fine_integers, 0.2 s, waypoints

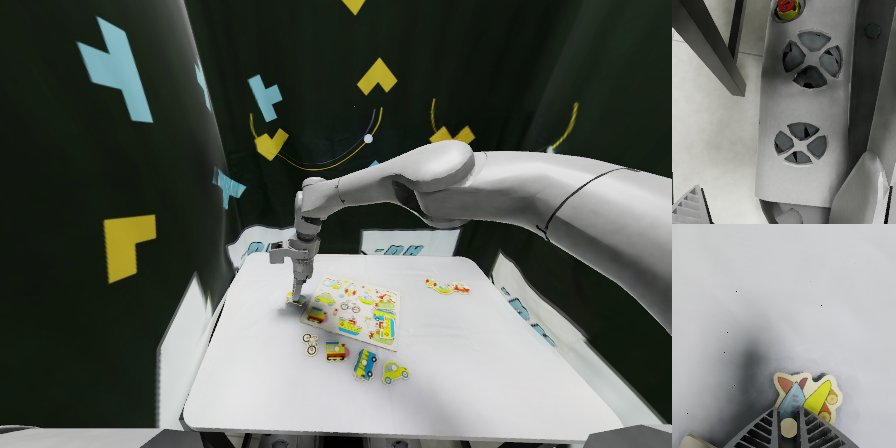R 361 153 37, -4 20 -98, 98 18 0, 11. L -117 216 -151, 24 -1 -97, 12 -99 4, 119. Base. Camera -118 24 598, 86 -1 -51, -1 -100 1
36137,15348,3737,-19018,-22885,-1953,1052,-11675,21560,-15117,30847,1928,3756,11866,0,0,0

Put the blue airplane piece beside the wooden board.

36085,15536,3383,-19121,-22905,-1964,0,-11667,21546,-15108,30789,1940,3813,11866,-6,-8,-1
